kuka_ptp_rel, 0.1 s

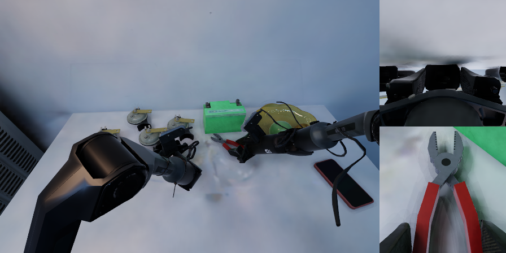R joints 7 115 -51 -71 -30 37, 409 -133 23, 48 53 -70, 76 -65 3, 47. L joints -45 131 -66 -90 -60 32, 424 135 20, 78 43 -46, -47 88 2, 53. Camera 12 24 548, 70 1 -72, -2 -100 -4

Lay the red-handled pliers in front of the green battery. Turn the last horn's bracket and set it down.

R: PTP_REL {A1 -0.01, A2 0.30, A3 0.11, A4 0.60, A5 -0.14, A6 -0.72}
R: GRIP(44.2)
L: PTP_REL {A1 -0.09, A2 0.39, A3 -0.50, A4 -0.36, A5 -0.35, A6 0.26}
L: GRIP(11.8)
